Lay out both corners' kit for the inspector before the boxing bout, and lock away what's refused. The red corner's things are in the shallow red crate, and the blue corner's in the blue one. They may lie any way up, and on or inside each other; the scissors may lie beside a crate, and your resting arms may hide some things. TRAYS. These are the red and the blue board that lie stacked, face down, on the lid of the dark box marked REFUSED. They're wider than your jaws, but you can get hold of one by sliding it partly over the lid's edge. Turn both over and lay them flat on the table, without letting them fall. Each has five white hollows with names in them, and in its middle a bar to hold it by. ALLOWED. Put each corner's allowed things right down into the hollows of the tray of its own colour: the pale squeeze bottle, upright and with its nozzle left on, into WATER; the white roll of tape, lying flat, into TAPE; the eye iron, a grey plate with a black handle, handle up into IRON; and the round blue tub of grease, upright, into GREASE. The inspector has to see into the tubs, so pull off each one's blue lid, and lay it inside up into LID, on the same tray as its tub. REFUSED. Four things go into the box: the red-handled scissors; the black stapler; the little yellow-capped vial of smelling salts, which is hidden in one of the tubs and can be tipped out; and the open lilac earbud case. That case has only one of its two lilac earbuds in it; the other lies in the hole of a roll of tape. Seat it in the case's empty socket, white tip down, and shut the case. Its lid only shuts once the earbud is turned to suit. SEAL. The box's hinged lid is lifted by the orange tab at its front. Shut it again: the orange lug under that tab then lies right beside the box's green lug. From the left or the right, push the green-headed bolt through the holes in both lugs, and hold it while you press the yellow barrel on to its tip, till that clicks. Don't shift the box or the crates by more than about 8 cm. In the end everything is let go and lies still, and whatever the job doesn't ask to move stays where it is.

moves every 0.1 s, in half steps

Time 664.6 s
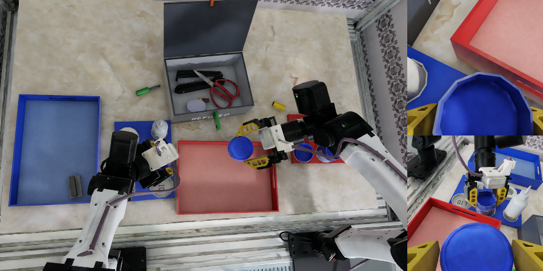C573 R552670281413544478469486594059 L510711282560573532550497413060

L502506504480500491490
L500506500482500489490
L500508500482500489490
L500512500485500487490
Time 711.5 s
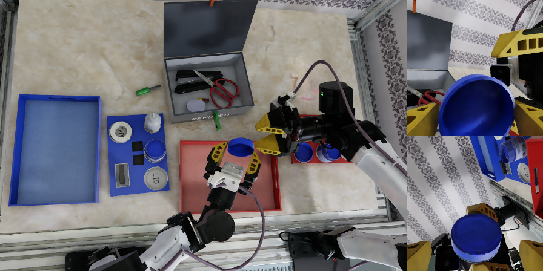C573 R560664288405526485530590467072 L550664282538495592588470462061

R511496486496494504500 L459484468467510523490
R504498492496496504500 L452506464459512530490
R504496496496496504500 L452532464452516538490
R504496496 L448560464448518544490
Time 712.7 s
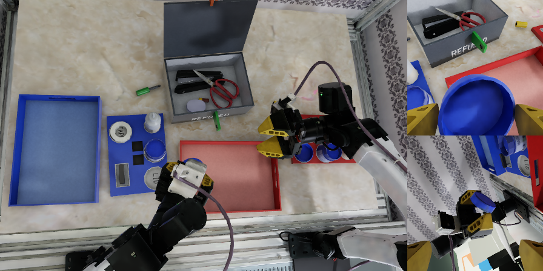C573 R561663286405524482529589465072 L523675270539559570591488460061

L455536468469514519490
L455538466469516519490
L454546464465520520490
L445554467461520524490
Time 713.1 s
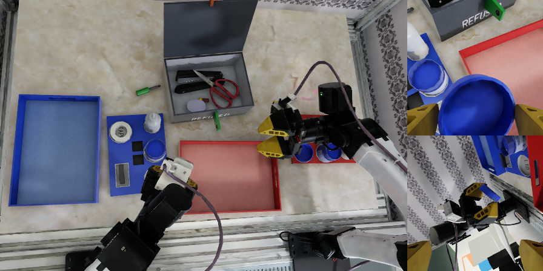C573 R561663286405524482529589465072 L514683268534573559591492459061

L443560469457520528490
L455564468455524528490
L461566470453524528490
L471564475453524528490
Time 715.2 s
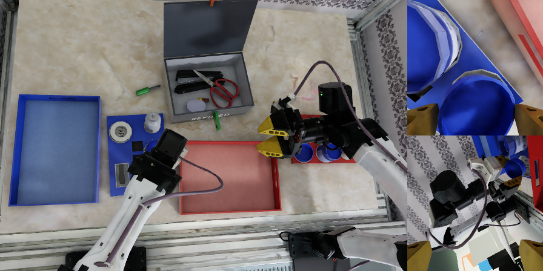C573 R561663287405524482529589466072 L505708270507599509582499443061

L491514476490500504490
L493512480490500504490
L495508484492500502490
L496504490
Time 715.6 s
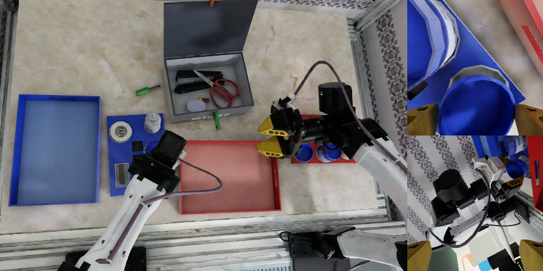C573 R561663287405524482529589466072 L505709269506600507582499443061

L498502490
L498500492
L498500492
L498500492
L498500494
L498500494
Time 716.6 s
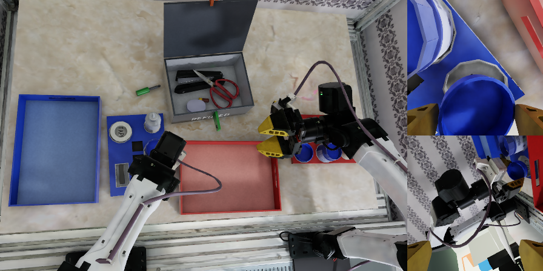C573 R561663287405524482529589466072 L504710267506600505582498443061

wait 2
L500504502
L500510502
L500516500
L502520502504500500490
L504516508506500498490
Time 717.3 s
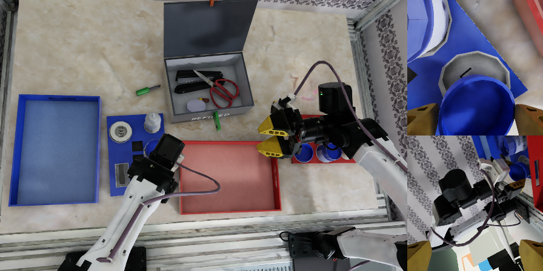C573 R561663287405524482529589466072 L503711265505600502582498443061

L507510514508500498490
L507508516508500496490
L511508521508500496490
L513508525508500496490
L515506527508500496490
L519506531508500496490
L519506531508500496490
L519506531508500496490
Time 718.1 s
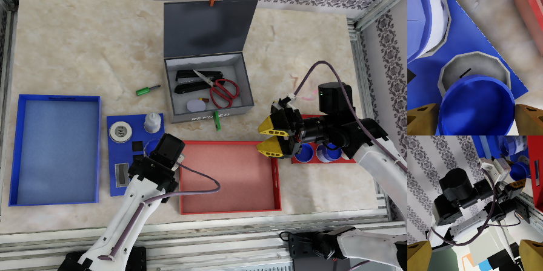C573 R561663287405524482529589466072 L503712265504600502582498443061

L517506529508500496490
L517506527508500496490
L517506527508500496490
L517506527508500496490
L517506527508500496490
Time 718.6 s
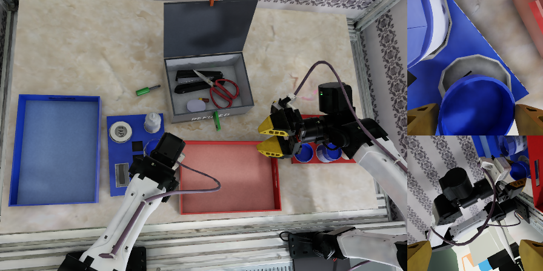C573 R561663287405524482529589466072 L504712266504600502582498443061

L515504525508500496490
L513502521508500496490
L507498514506498498490
L504496508
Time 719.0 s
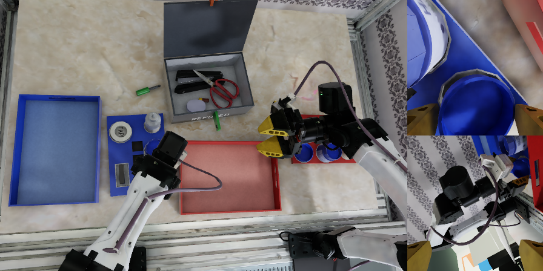C573 R561663287405524482529589466072 L505713268505600504581498442061

L502496506
L500496506
L500496504
L500496504
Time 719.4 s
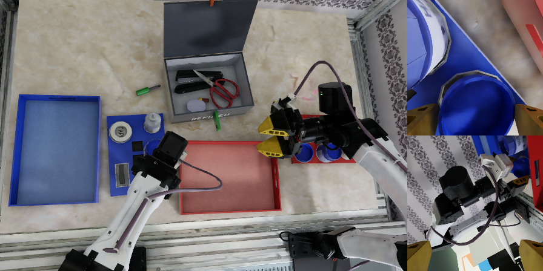C573 R561663287405524482529589466072 L505713268506600505582498442061

L500496504
L500496504
L500496504
L502496504
L502496504
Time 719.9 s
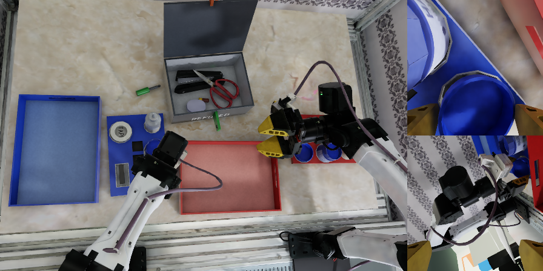C573 R561663287405524482529589466072 L506713268506600505582498443061

L502496502
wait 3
L500502500502502498490
L500506500
L498508502504500496490
L498510502
L498512504510500492490
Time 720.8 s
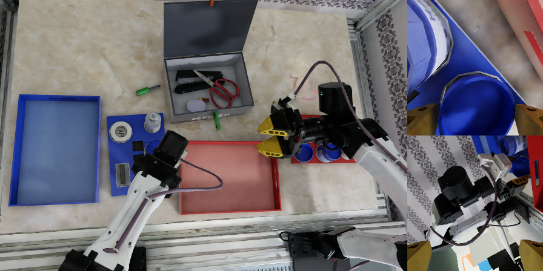C573 R561663287405524482529589466072 L506713269506600506582498443061

L496514502517500489490
L496514500521500487490
L496514502523500485490
L498514502523500483490
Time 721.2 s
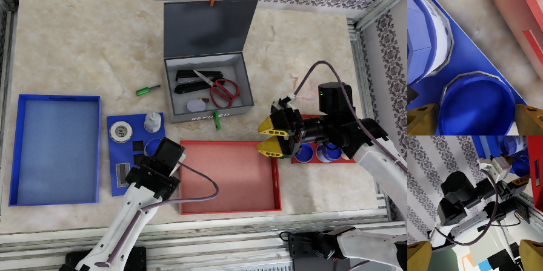C573 R561663287405524482529589466072 L506713269511598515582499443061

L498514502523500483490
L498512500517500487490
L496510500510500490490
L496510500506500492490
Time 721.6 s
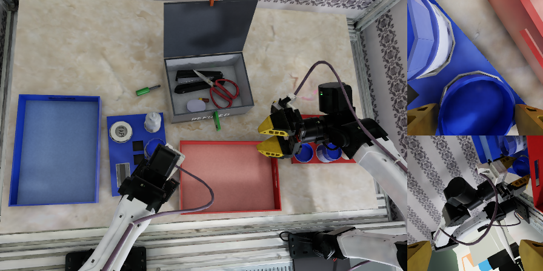C573 R561663287405524482529589466072 L506714269516596522582500443061

L496510498504500494490
L496510498504502496490
L496510498504502496490
L496510500504502496490
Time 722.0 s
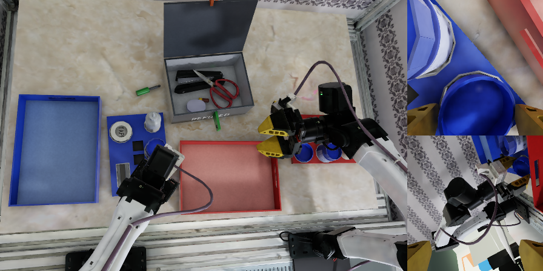C573 R561663287405524482529589466072 L506714269517596523582499443061

L496510498
L498510498
L498508498
L496510498
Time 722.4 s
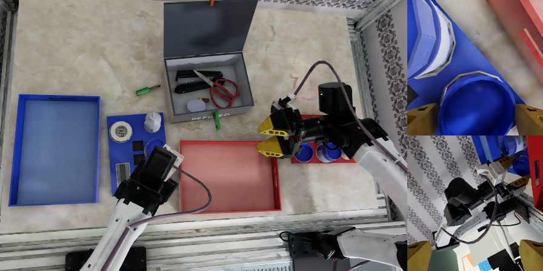C573 R561663287405524482529589466072 L506714269519595524582498443061

L496510498
L498508498
L498508498
L496510498
L496508498
L496508498
L498510498
L498508498
L496508498
L496508500
L498508498
L498508498500502502514
L496510498500500502513
L496508500500500502511
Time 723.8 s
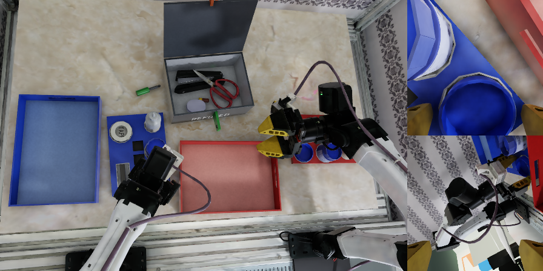C573 R561663287405524482529589466072 L506714269519595525582498443072

L496506498
L496502498
L496502496
L496482494
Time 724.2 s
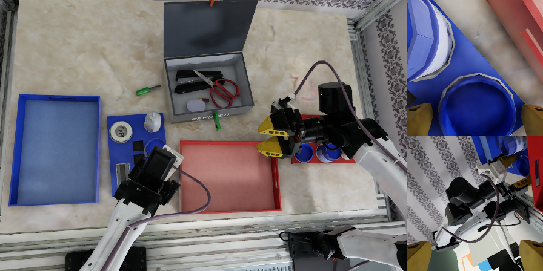C573 R561663287405524482529589466072 L506715269519595525582499443072

L496460494
L494446492
L496432496
L496446494
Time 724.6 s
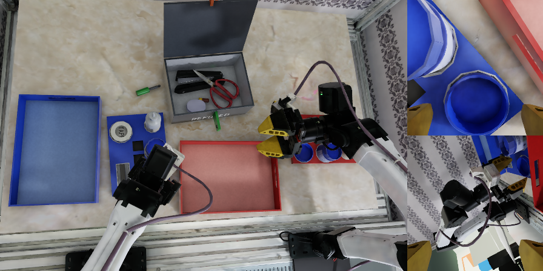C573 R561663287405524482529589466072 L506709269519595525582499442072

L494466490
L493480488
L494482490
L496480496
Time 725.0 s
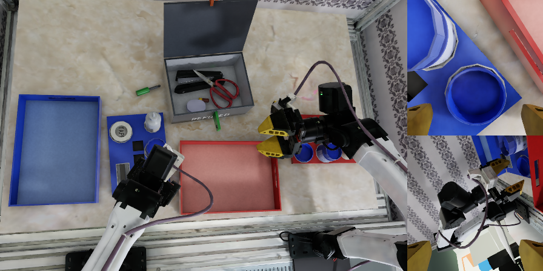C573 R561663287405524482529589466072 L505708268519595523582498442072

L498482500
L498488500
L498494498
L500498498
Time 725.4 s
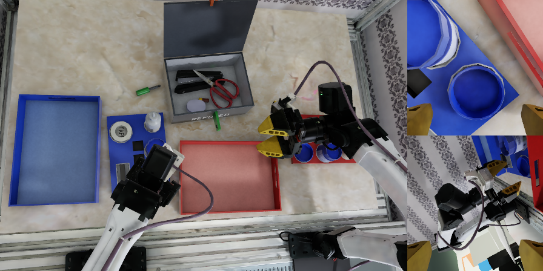C573 R561663287405524482529589466072 L505706268519595524582498443072

hold
hold
L502500504
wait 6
R498494500508504496500 L498484494500506498500
R496490500516506493500 L493470486500510496500
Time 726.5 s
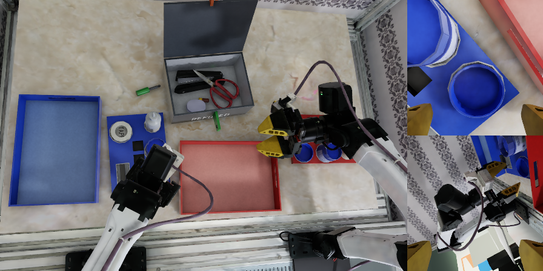C573 R561664287405526483530589466072 L505705268519595524582499442072

R496484504525512489500 L474450495500518492500
R496472506535514488500 L460442502497526488500
R494466506537514488500 L458448506493530488500
R491466512537514488500 L463468514493536488500
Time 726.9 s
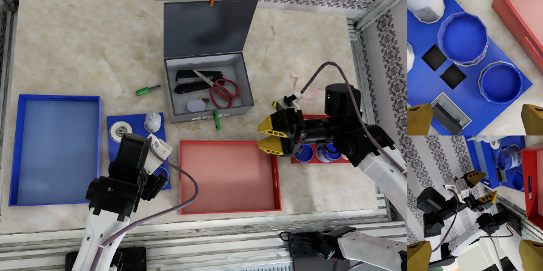C573 R560663288406532491534590474072 L497696273523593528580499440072

R491474518535516488500 L469486521491538486500
R491476520535518488500 L468498533491536486500
R493476516528514491500 L485502519491530488500
R493472520530514491500 L493502528495530486467
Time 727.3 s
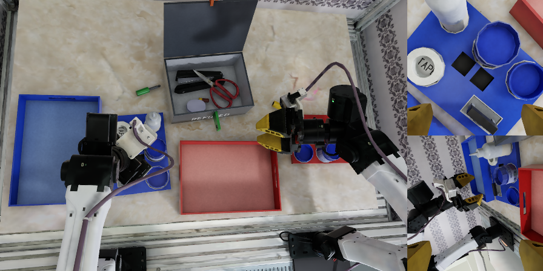C573 R559661290408540503539591483072 L489692282529592526572497430065

R491472524534514492500 L490504536497528484467
R489468528539516490500 L482506553497526482482
R491464522534512494500 L488508534497520486500
R491458528536514494500 L496510534499520484500
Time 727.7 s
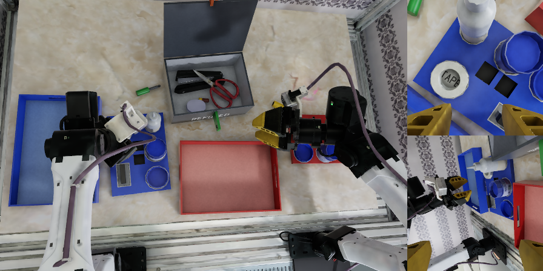C573 R558662292411545511544589489072 L484692291534591525566496425040

R488456536540514494500 L498514542499520484500
R484450539544516492500 L493516560499520482500
R482444545548516490500 L491522568501520482500
R482438553552518490500 L497526568503520480500
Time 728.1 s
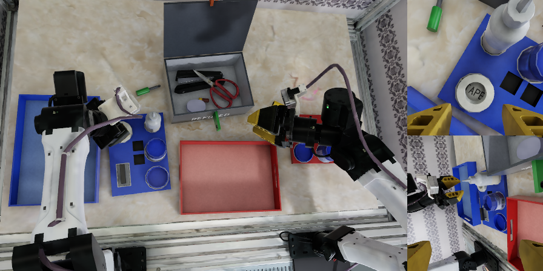C573 R556663296416550521550586495072 L480693302539589525559497420040

R481432557554518492500 L505526566503520480500
R481434561554518492465 L515532571505520480500
R481436565554518490465 L523534573509520480500
R479438567554518490481 L527538571509520480500
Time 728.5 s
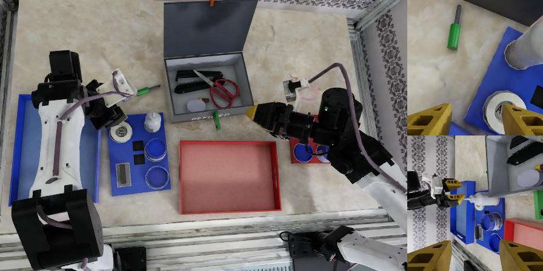C573 R554659302421551536556583507038 L479697314545586525553497415040

R477442573555520488500 L537542572513518481500
R474448577555520488500 L545546574515518479500
R477446573550520490500 L547542562513516481500
R476440579555522488500 L554538548513514483500
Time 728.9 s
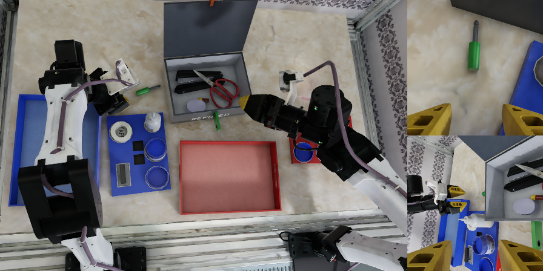C573 R550659309428550549564576516038 L481702325550582527548500412040

R474434587559524489500 L556532537511512484500
R470432595565526487500 L545524522507510486500
R469432599567526485500 L536524512501506486500
R469430599569528485500 L524522503497504488500
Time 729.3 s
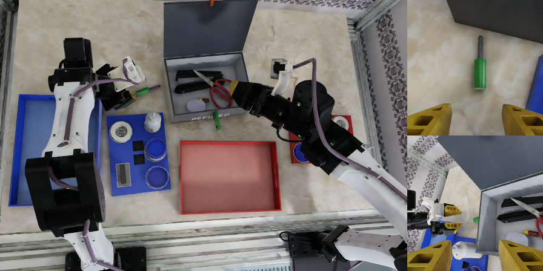C573 R545659320438546564573564525038 L485704328553580530544504410040

R471424599569530485500 L522520501497504488500
R474418597569530487500 L522520499497504488500
R476416593569530487500 L522520499497504488500
R478416589569530487500 L518518499496502492500
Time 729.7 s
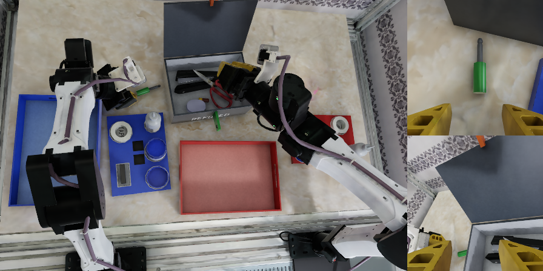C573 R541658332450535579582548531038 L486705329555578529544503410040

R480418585569530487500 L514510497496502494500
R480416581569530487500 L510504496
R482416577569530487500 L504502496
R485414569569530489500 L500504496
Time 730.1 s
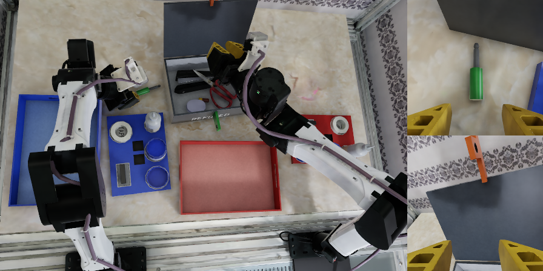C573 R536657344461518590590530532038 L487705329557577528543501410040

R487414561567530489500 L498504496
R494418540552524494500 L498504498
R496420534550524496500 L498504498
R497422528548522496500 L498504498
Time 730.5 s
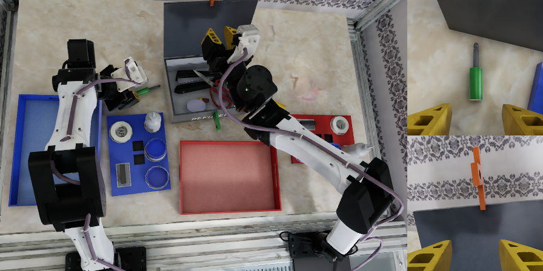C573 R535654351470502595594516529038 L487706329557577528543501410040

R495428528548520498500
R495442522542520496500
R497444516540518498500
R497442514540518498500
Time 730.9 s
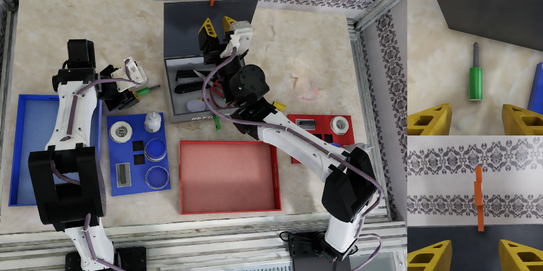C573 R533652356476489597597505524038 L487706329557577528543501410040

R500442508536516502500
R504446506532516501500
R508450506530516501500
R508452504526512503500
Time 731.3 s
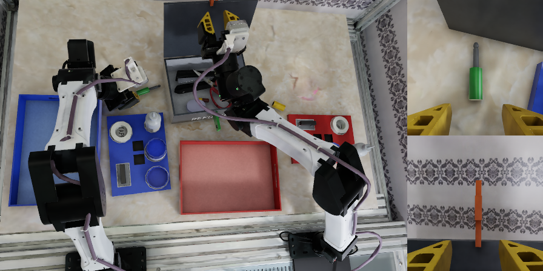C573 R533650358480480596598499520038 L487706329557577528543501410040

R508458500520510505500
R508462498516508507500
R506464498514506509500
R506468498512506509500
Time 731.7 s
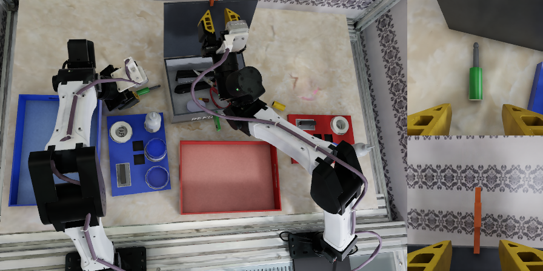C573 R533648359481476595598497518038 L487706329557577528543501410040

R506470498510504508500
R504478498508504506500
R502486498506502504500
R500494498
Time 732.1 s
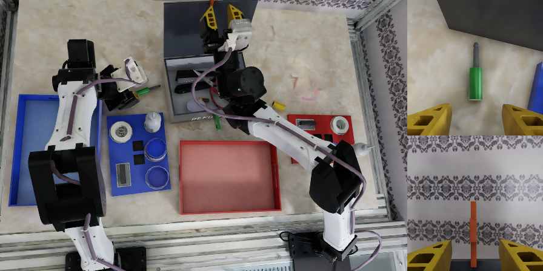C573 R534645359484472595599500516038 L487706329557577528543501410040

hold
R498504500
R496504500
R496504500
R496504500
R496504500
R498504500
R498502500
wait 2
R495496516 L508518504
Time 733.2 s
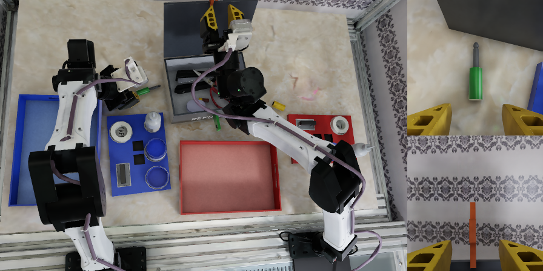C573 R534645359485471594599500516038 L487706329557577528543501410040

R490490534 L516536511
R488486549 L522550511
R492492554 L526552511
R494502552492498496500 L524544509
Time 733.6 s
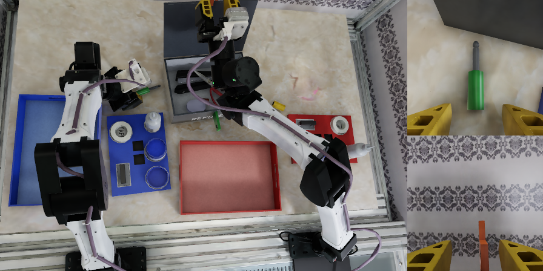C573 R531640363485468594599502516038 L490712330557577527543500410040

R498508550492498494500 L520536509
R500512546492498494500 L516530509
R500512538492498496500 L514528507
R499512532494496496500 L514526503
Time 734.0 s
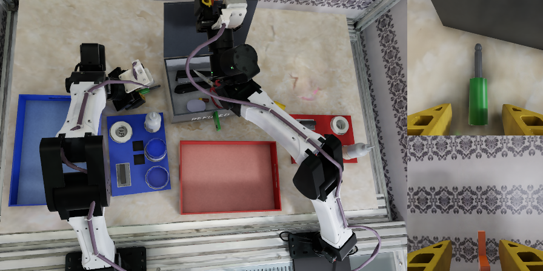C573 R530639369486470594599501515038 L491715332557577528543500410040

R499510530494496496500 L512522501
R501508530494496498500 L508518498
R505508530496496498500 L506516498
R505508526496496498500 L506514496
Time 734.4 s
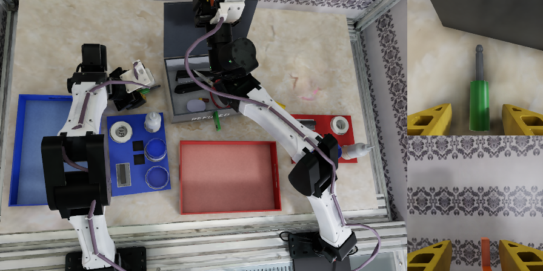C573 R529638371486470594599501515038 L492715332557577528543501410040

R505512520496496498500 L506514496
R505512516494496498500 L506514496
R505510514 L506512496
R505508512 L504508498
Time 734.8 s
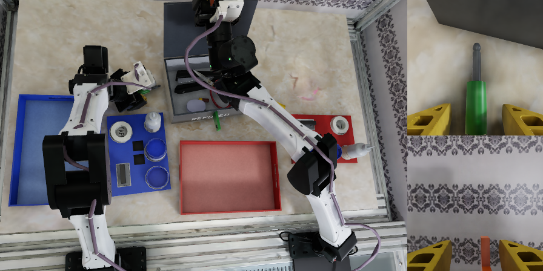C573 R529640372485471595599500515038 L492717331557577527543500410040

R505504512
R506504510
R506502506
R502504502
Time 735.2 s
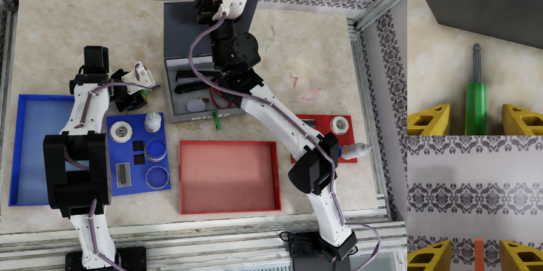C573 R530640374484472595599500516038 L493717332557577528543501410040

R498504500500500500469
R496504498500500500469
R498504498500500500484
R496504498
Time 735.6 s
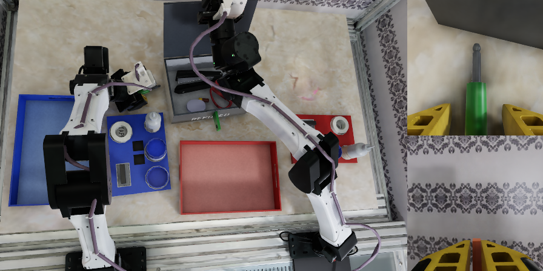C573 R530640374484472595599500516007 L493717332557577528543501410040

R496504498
R496502498
R498504500
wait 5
R499498478494500500500 L500500500500502500461
R498494458490500498500 L500500500500502500461
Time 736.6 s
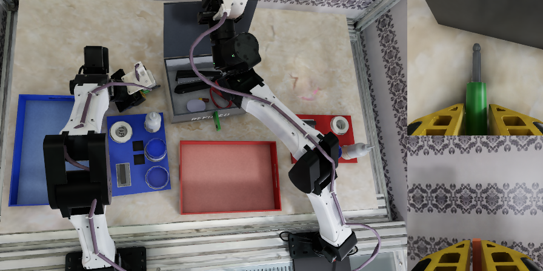C573 R530640374484472595599500517007 L493717332557577528543501410018

R507492432480500495500 L500500500500502500483
R510492414470500495500 L500500500500500500486
R510494418468502495500 L500500500500500500486
R510500414466502492500 L500486500500500500486
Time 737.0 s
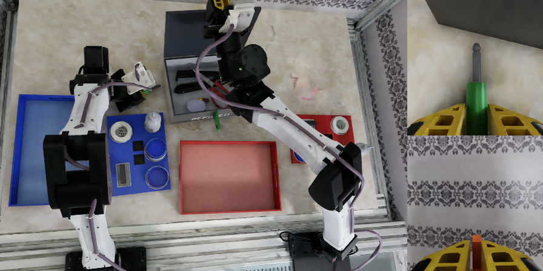C573 R533638363483479596598500517007 L493717332557577528543501410016

R512506410466502492500 L500472498
R512508412468502495500 L500466500
R512514408466502492500 L500456500
R514520405466500492500 L500446500
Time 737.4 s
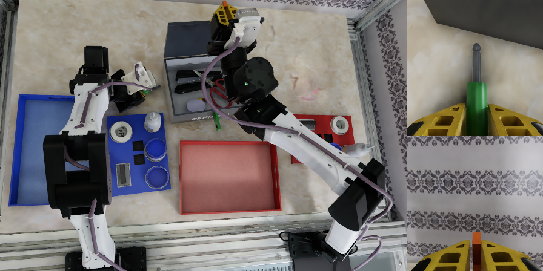C573 R535638352483491598599500517007 L493717331557578527543499410016

R512522406466500492500 L500442504
R514530405466500492500 L500442508
R514538403464500492500 L500444510508502500490
R514538405468500493500 L499446512510502500490
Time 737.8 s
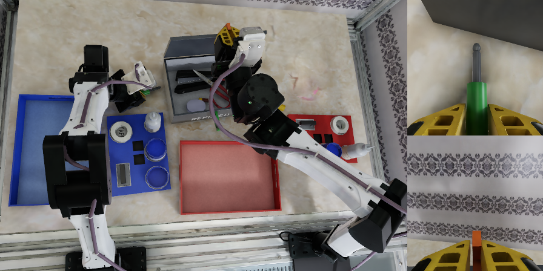C573 R537640340484504599599500516007 L493716330557578525543497410016

R514546405466500492500 L499448512510502500490
R514554403466500492500 L499448512510500500490
R512554408466498492500 L499448514510500500490
R512564406466498492500 L499450512510500500490
